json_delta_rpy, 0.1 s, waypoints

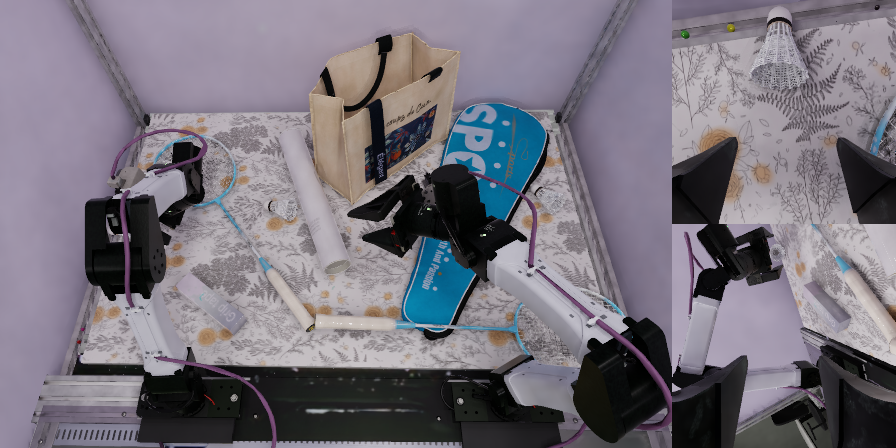R 265 -34 241, 46 77 -45, -33 -32 -89, 60. L 376 437 60, 8 78 -62, 99 -12 -2, 83. Camera -176 -14 975, 51 4 -86, 2 -100 -3

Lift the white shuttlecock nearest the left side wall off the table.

{"right": {"rotation": {"roll": -0.3, "pitch": 0.3, "yaw": 0.0}}, "left": {"position": {"x": -1.5, "y": 7.5, "z": 9.4}, "rotation": {"roll": 2.8, "pitch": -0.1, "yaw": 0.3}}}
